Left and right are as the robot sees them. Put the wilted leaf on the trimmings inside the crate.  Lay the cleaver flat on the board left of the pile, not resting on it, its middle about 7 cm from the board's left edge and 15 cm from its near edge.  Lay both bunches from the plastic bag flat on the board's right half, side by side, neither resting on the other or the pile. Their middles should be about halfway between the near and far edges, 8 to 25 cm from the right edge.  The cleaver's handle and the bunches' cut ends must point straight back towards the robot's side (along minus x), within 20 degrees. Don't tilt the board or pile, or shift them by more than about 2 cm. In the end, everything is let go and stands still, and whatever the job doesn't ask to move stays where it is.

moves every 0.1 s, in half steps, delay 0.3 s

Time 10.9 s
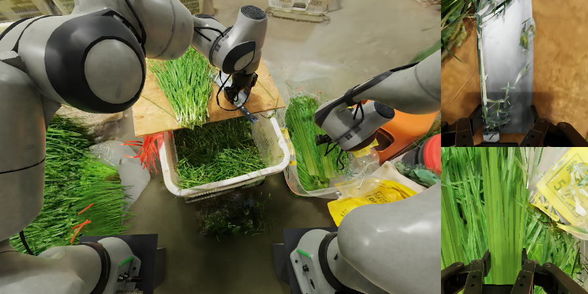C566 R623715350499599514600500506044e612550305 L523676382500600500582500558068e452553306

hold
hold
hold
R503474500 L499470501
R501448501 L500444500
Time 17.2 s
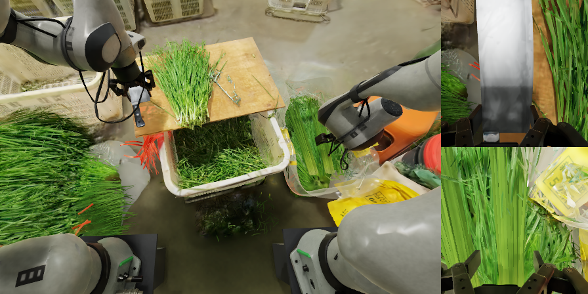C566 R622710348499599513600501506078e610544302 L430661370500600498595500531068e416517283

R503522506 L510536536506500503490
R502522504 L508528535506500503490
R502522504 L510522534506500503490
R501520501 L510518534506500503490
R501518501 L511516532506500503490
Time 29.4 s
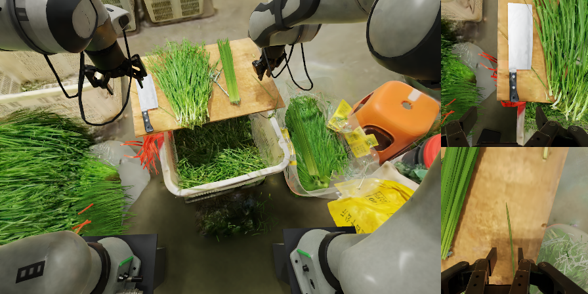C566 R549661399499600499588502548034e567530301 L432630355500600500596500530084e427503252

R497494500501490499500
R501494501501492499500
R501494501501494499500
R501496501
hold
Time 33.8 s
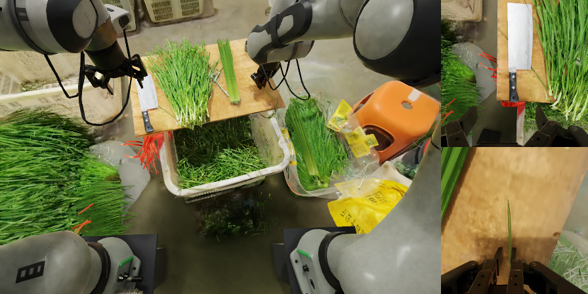C566 R548674398499600499584501555011e568536306 L432630355500600500596500530084e427503252

R504494493500502497495
R504494493
R504494493
R504494493
R504494493
R504480493
R504468493
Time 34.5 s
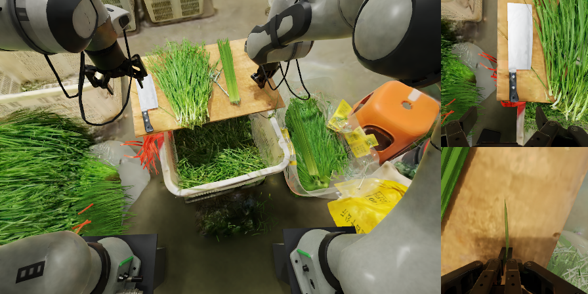C566 R548674398499600499583501555005e568536306 L432630355500600500596500530084e427503252

R502444491
R500426489
R497424486
R497430486
R497452483
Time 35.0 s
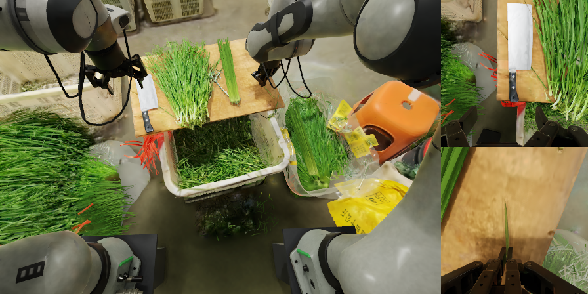C566 R549671399500600500584500554005e567535304 L432630355500600500596500530084e427503252

R494474483
R494490483
R494498486
R492498488
R493496490
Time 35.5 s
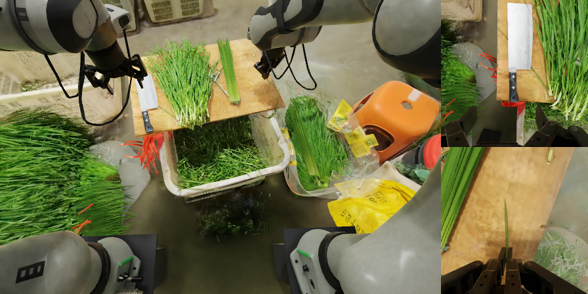C566 R549661399501600501584499554005e568530301 L432630355500600500596500530084e427503252

R494494492
R493494493
R494494495
R496496496
hold
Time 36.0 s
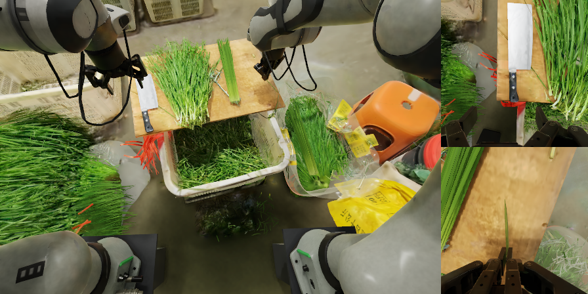C566 R549661398501600500584499554005e568529300 L432630355500600500596500530084e427503252

hold
hold
R491500478500496503495
R481498455500490503495
R463494411500480503495
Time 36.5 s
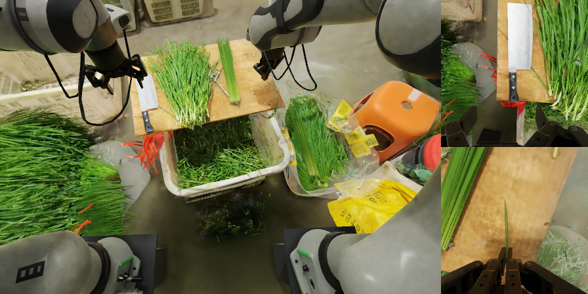C566 R548660397501600499584500555005e568528299 L432630355500600500596500530084e427503252

R448488376503470503495
R442484348504462501495
R442480332504456501495
R445478327504454498495
R448478329506454497495
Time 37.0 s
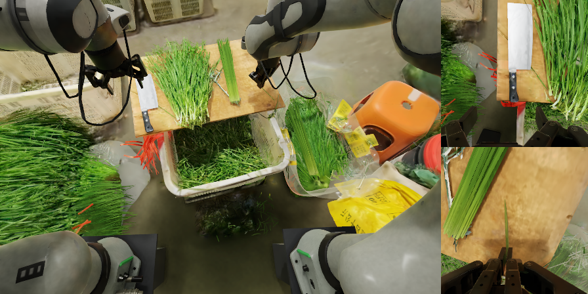C566 R542661385499600498580502560005e568524294 L432630355500600500596500530084e427503252

R448484335507454498495
R447490339507452498495
R453530359507456498495
R460568378506462500495
R474616425507474501495
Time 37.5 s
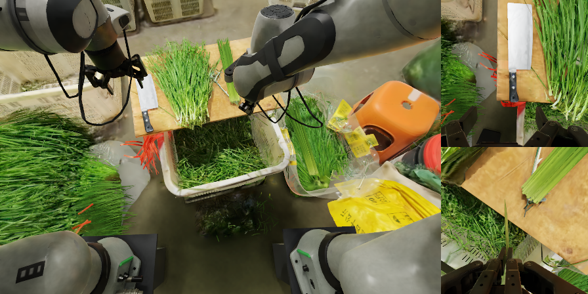C566 R529659353499600497563503578005e566512279 L432630355500600500596500530084e427503252

R484652464504486501495
R490680499503494503495
R491698516
R491686524
R488670527
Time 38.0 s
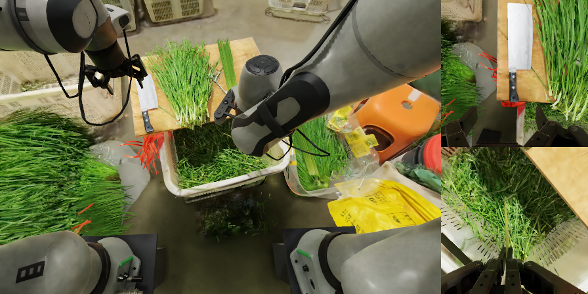C566 R524673331500600499547501588005e561513278 L432630355500600500596500530084e427503252

R487630529
R487594529
R487566529
R490550526504498498495
R492534523504498498495
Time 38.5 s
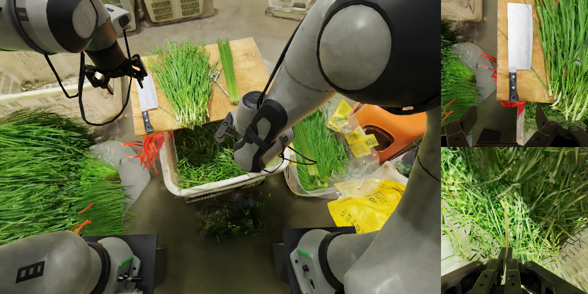C566 R524701330499600497548503588005e551532298 L432630355500600500596500530084e427503252

R494524521506498500495
R496518519506496500495
R498514517506496500495
R498514517504496498521
R496514516504496498521
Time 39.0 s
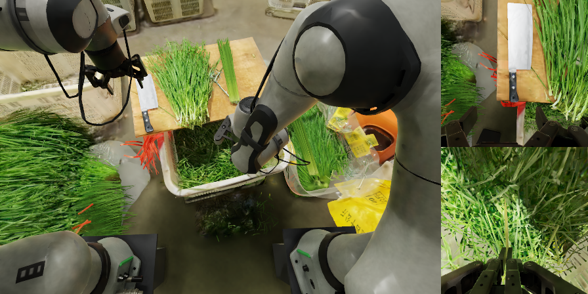C566 R523708331499600497548503588005e548539302 L432630355500600500596500530084e427503252

R496514513504498498521
R498512509503500500509
R499508504
R499504501
hold
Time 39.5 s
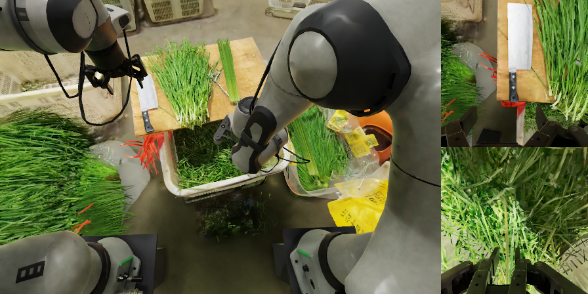C566 R523709333500600499547501588026e547540302 L432630355500600500596500530084e427503252

R501496501
R501496499
R501496499
R501496499
R501496499
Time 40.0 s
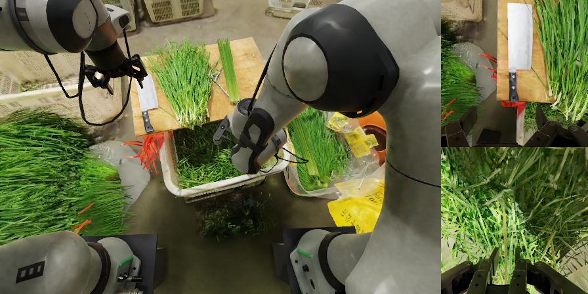C566 R523710334499600500547501588026e546541302 L432630355500600500596500530084e427503252

R501496499
R501496499
R501496499
R501496499
R501496499
R501496499
R501496499
R500496497
R500496497
R498496496
R498496496
R498496496
R498498496
R500472497
R501446499
R503394500
R504350498
R507316498
R510298495
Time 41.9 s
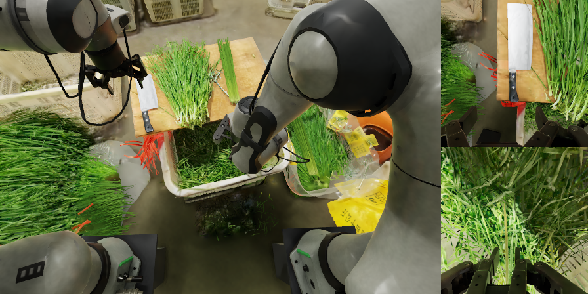C566 R522706334499600500547501588026e548537300 L432630355500600500596500530084e427503252

R530298495
R544306494
R583354498499516499510
R616398504500536500510
R646450510499548501518
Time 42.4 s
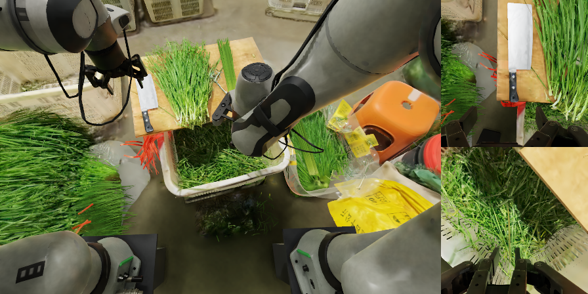C566 R523675335500600500548500588026e561516283 L432630355500600500596500530084e427503252

R663486515499554504509
R671504522499556504517
R671510527499556504509
R665508533500558506518
R663504536503558506510
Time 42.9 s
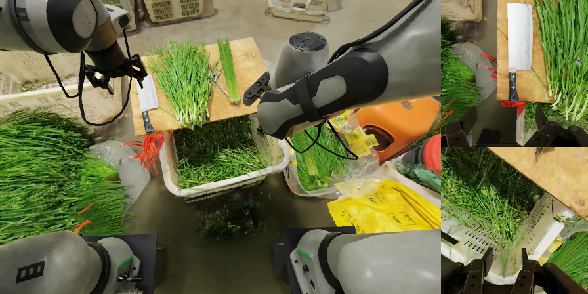C566 R548658336502600500569499572045e571505263 L432630355500600500596500530084e427503252

R660510539503560506518
R660516542502560504509
R638552543502554504514
R618590546502548504506
R571632544500532503506
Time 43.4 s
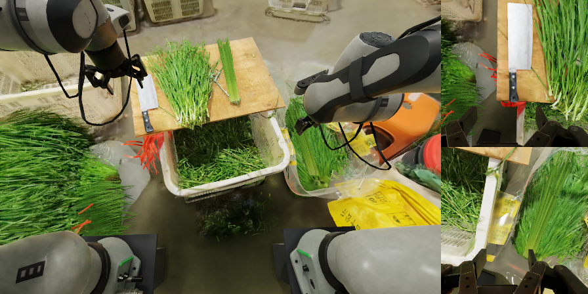C566 R583659338501600499591499542068e579505265 L432630355500600500596500530084e427503252

R535664538499518501500
R508654535499510501500
R497632533499506501500
R496586534
R499546534
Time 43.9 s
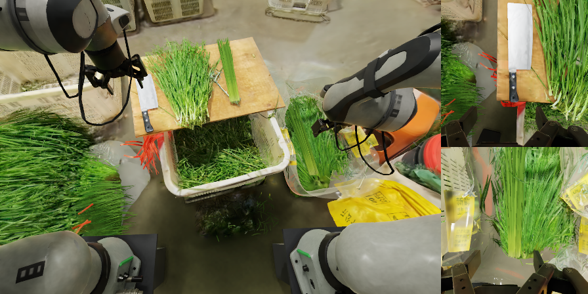C566 R601673339500600500598500520078e585511277 L432630355500600500596500530084e427503252

R501520534
R501508531
R501506525
R501508523
R499508518
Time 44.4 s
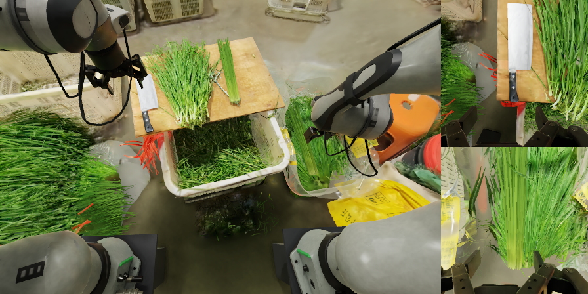C566 R601686341500600498598500520078e588520290 L432630355500600500596500530084e427503252

R499510513
R500512506
R499510501
R500506500
hold
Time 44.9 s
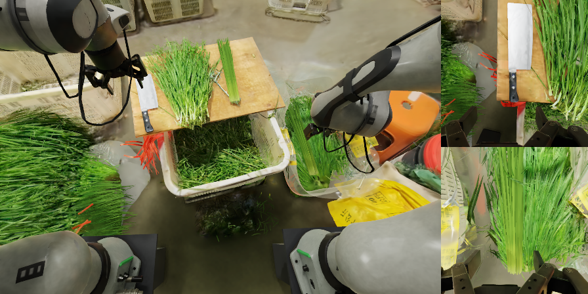C566 R601686344500600500599500517078e588521291 L432630355500600500596500530084e427503252

hold
R503496497
R503496497
R503496497
R503496497
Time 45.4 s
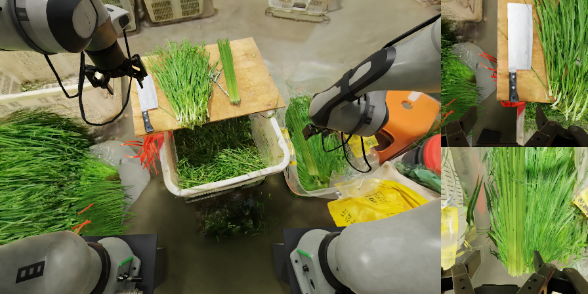C566 R600687344499600499598501517078e588522293 L432630355500600500596500530084e427503252

R503496497
R503496497
R500496497
R499496499
R499496499
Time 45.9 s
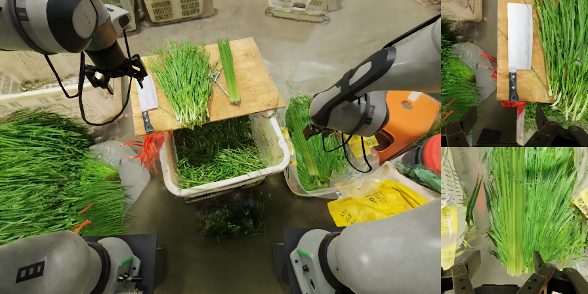C566 R601687344499600499598501518078e588522293 L432630355500600500596500530084e427503252

R499496499
R500496497
R500496497
R499514513507500501500
R497532527514500502500
R492572544523500505500
R489610556526500507500
R490632546517500508500
R494640538509502508500
R494620533503502506500
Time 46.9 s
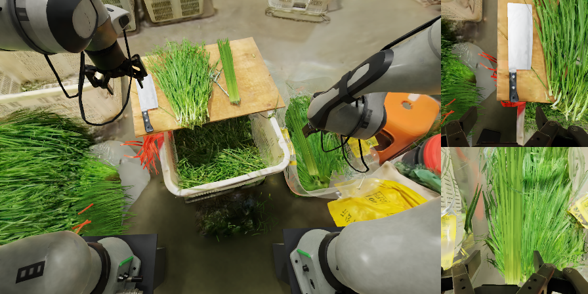C566 R600689348500600507598499519078e590525295 L432630355500600500596500530084e427503252

R491594533
R490570529
R488554525
R488538519
R488530516
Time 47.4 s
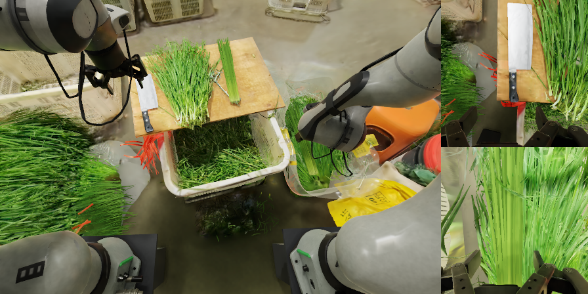C566 R601707352498599512598499518078e597540306 L432630355500600500596500530084e427503252

R488524513
R488520510
R486520509
R488520508
R489518506
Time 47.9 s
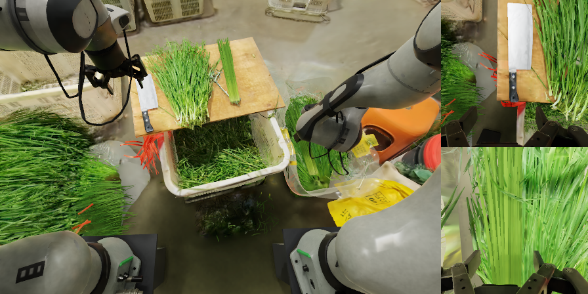C566 R601711353498599512598499518078e597545308 L432630355500600500596500530084e427503252

R495516506
R499510504
hold
hold
R501494499
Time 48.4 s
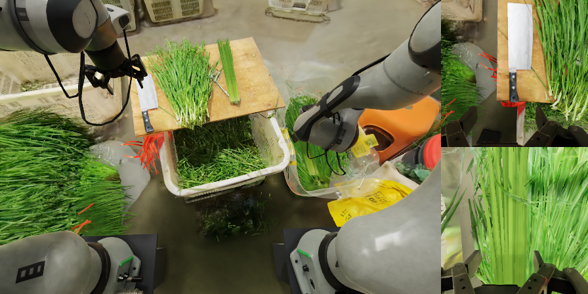C566 R599713354497599513598500518078e597547309 L432630355500600500596500530084e427503252

R500494497
R500494497
R497494497
R497494497
R498494496
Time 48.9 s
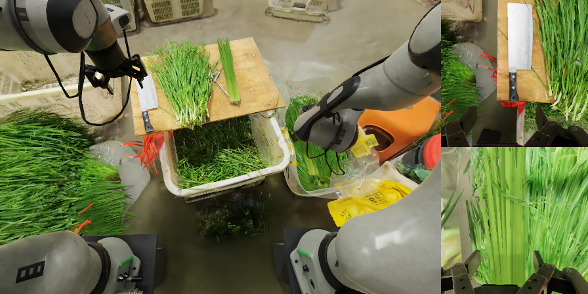C566 R599714355497599513598501517078e598548310 L432630355500600500596500530084e427503252

R500494497
R500494497
R500494497
R501494496500500500460
R500496494500500500460
R500496494500500500460
